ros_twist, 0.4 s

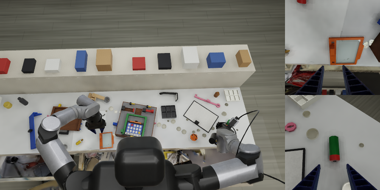R 337 -615 56, 50 -50 -71, -71 -71 0, 49. L 326 237 84, -26 -2 -97, 8 -100 0, 37. Camera -1 -26 1341, 42 -2 -91, -4 -100 1

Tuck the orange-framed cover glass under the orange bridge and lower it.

right_twist: {linear: {x: 0.000, y: 0.000, z: 0.000}, angular: {x: 0.00, y: 0.00, z: 0.00}}
right_gripper: {position: 0.049}
left_twist: {linear: {x: -0.003, y: 0.001, z: -0.019}, angular: {x: 0.00, y: 0.00, z: 0.00}}
left_gripper: {position: 0.037}
